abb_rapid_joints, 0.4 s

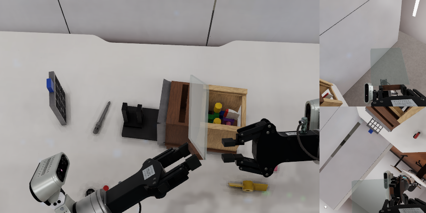R joints 29 98 -100 -43 -47 -99 -153, 278 -51 275, -11 99 2, -73 -7 -68, 21. L joints -7 -90 160 80 -28 63 -48, 260 17 286, 49 -84 23, -65 -18 74, 44. Camera 94 51 776, 46 2 -89, 4 -100 0
T_ROB_R: MoveAbsJ [28.8,98.3,-100.4,-42.6,-46.8,-99.3,-153.2], vmax, fine, tool0;
T_ROB_R: g_MoveTo 20.5;
T_ROB_L: MoveAbsJ [-7.1,-90.3,160.1,80.0,-28.3,62.8,-47.8], vmax, fine, tool0;
T_ROB_L: g_MoveTo 43.7;

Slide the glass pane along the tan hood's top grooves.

T_ROB_R: MoveAbsJ [28.9,98.3,-100.4,-42.6,-46.8,-99.3,-153.2], vmax, fine, tool0;
T_ROB_L: MoveAbsJ [-8.9,-97.0,158.6,68.9,-24.9,69.5,-52.9], vmax, fine, tool0;
T_ROB_L: g_MoveTo 30.5;
